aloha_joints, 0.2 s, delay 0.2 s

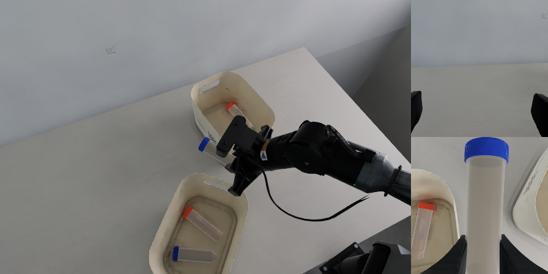R joints 22 83 -63 5 45 -11, 331 -150 211, 45 23 -86, 51 -86 4, 28. L joints -2 2 -8 0 16 7, 182 295 265, 99 -3 -10, -4 -99 -10, 99. Camera 146 29 754, 44 -25 -86, -49 -87 0
[-0.038, 0.027, -0.140, -0.008, 0.278, 0.117, 1.00, 0.393, 1.441, -1.097, 0.079, 0.784, -0.199, 0.28]

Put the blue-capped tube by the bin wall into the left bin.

[-0.038, 0.027, -0.140, -0.008, 0.278, 0.117, 1.00, 0.734, 1.565, -1.069, -0.030, 0.832, 0.045, 0.00]
